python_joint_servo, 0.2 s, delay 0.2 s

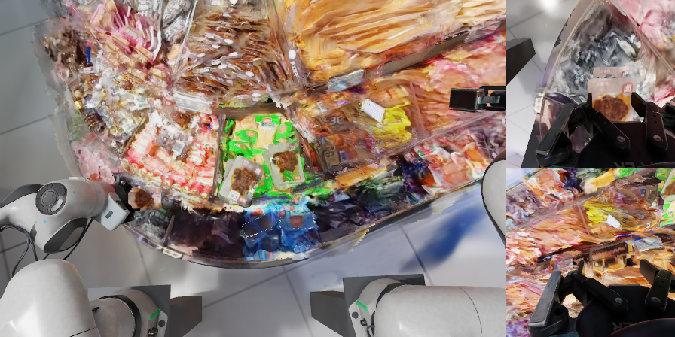R joints -3 -64 -9 -159 -5 126 -7, 349 -370 1295, 50 0 -87, 1 100 1, 88. L joints -70 -82 136 -146 124 139 50, 328 345 744, 20 -23 -95, 98 -1 21, 65. Camera 78 9 1852, 28 -1 -96, -4 -100 0
right.servo_j([-0.046, -1.116, -0.160, -2.776, -0.079, 2.199, -0.114])
right.gripper.move(0.088)
left.servo_j([-1.230, -1.434, 2.378, -2.553, 2.162, 2.418, 0.874])
left.gripper.move(0.065)

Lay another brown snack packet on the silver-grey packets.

left.servo_j([-1.270, -1.490, 2.421, -2.471, 2.246, 2.472, 0.845])
